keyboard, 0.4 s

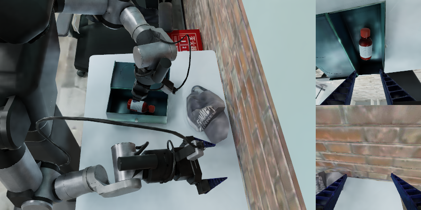R 176 828 330, 94 26 22, 22 1 -97, 103. L -85 927 640, -23 97 12, -21 7 -98, 58. Camera 1057, 0 84 54, 100 0 0

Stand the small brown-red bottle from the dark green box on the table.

L> d1 f18 w2 x1
